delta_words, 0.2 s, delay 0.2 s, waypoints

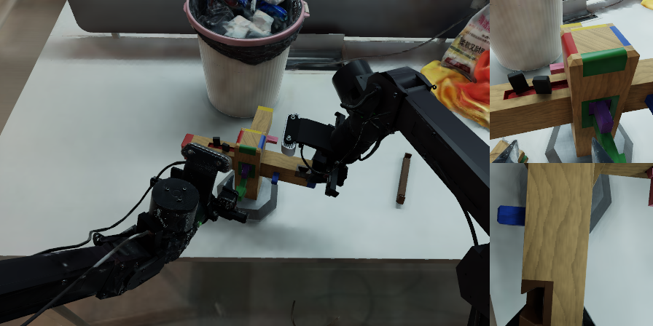R 139 575 394, -35 93 9, 25 1 97, 32. L -39 557 373, 35 35 87, 92 3 -39, 46. Camera 716, 2 81 58, 100 -2 0

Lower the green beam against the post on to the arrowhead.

R away 1 tipaway 0 close 14 L left 55 down 25 away 8 tipnear 8 cw 10 tipleft 6 open 17
